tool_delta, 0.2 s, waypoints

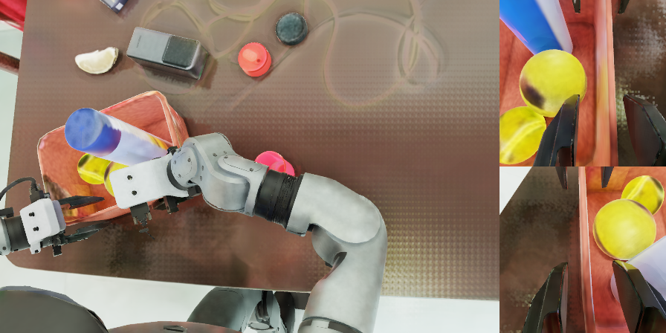R -326 610 68, -76 63 -16, -28 -9 96, 33. L -417 612 37, 67 69 27, 29 9 -95, 33. Camera 695, -27 95 16, 96 27 0

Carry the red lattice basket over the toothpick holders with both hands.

R500500500500500500467 L500500500500500500467
